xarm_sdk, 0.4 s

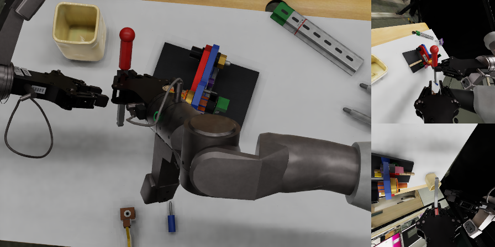R 390 110 232, 53 51 -68, -28 86 43, 10. L 357 153 223, 6 -82 -57, -54 -50 67, 23. Camera 149 -7 1087, 20 2 -98, 10 -99 0
right.set_servo_cartesian([390.2, 110.1, 232.1, 147.7, 36.7, 177.2])
right.set_gripper_position(117)
left.set_servo_cartesian([356.5, 153.1, 223.3, 130.4, -28.2, -18.0])
left.set_gripper_position(282)

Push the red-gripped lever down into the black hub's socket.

right.set_servo_cartesian([390.4, 109.8, 232.0, 147.7, 36.7, 177.2])
right.set_gripper_position(0)
left.set_servo_cartesian([358.0, 142.8, 216.1, 129.8, -28.4, -17.2])
left.set_gripper_position(298)
